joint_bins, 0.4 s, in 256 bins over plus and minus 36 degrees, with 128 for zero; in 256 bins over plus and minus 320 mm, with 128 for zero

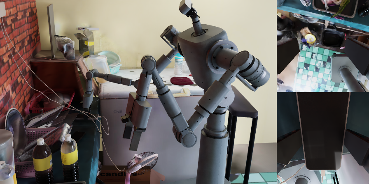R joints 156 -80 -54 -57 -16 91 -16, 649 -588 37, 11 -5 -99, -35 -94 1, 80. L joints -152 -89 102 -114 -9 139 -18, 602 413 358, 24 1 -97, 0 -100 -1, 88. Base. Head -29 49. Camera 867 1395 930, -27 -90 -34, -96 29 0

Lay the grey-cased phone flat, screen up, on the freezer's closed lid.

128 130 123 129 134 130 130 205 128 128 128 128 128 128 128 254 128 128 128 128 128
